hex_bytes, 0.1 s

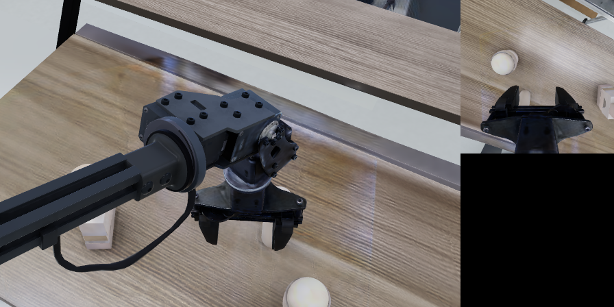R 14 447 257, 0 100 2, -100 0 7, 51. Camera 588, 0 79 62, 100 0 0

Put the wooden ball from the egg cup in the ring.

84D73E88980180883D002
